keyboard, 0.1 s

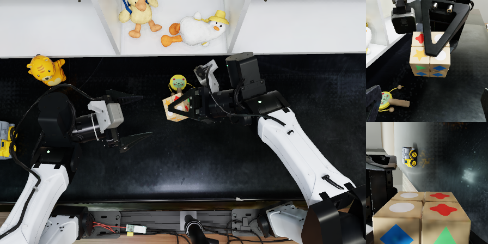R 2 706 204, -89 45 0, 44 89 9, 49. L -81 690 184, 95 14 27, 27 -1 -96, 87. Camera 881, 2 97 24, 100 -2 0

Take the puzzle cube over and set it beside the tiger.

R> x42 L> d12 f2 w5 q1 x1
